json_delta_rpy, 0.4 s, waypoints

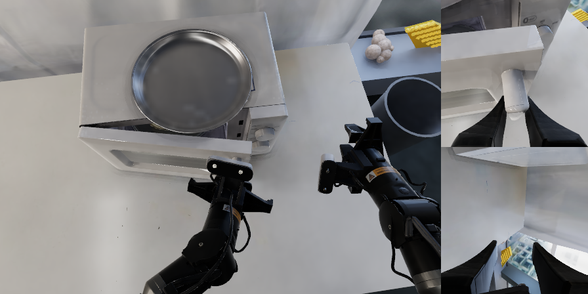R 383 -321 229, 80 -7 -60, 60 -2 80, 43. L 338 -77 193, 69 -27 -68, -36 -93 0, 21. Camera 197 -30 781, 34 -4 -94, -11 -99 0

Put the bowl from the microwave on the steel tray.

{"right": {"position": {"x": -19.9, "y": 107.1, "z": -31.6}, "rotation": {"roll": 2.0, "pitch": -3.3, "yaw": 15.1}, "grip": 0.44}, "left": {"position": {"x": -127.0, "y": 84.7, "z": 0.9}, "rotation": {"roll": -0.5, "pitch": -0.2, "yaw": -27.3}, "grip": 0.00}}
